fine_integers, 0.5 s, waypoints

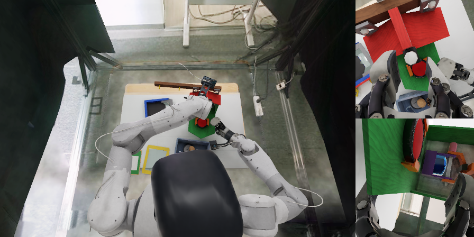R 478 -180 94, 68 69 -26, 18 19 97, 99. L 537 -124 282, 55 -27 -79, -43 -90 0, 38. Camera 29 17 1239, 39 1 -92, 0 -100 -1
47765,-17966,9412,8260,20177,15444,9922,53692,-12366,28155,27678,-6254,9519,3768

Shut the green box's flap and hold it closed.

47926,-17528,9492,8252,20165,15444,9999,53829,-12537,27904,27637,-6288,9586,0
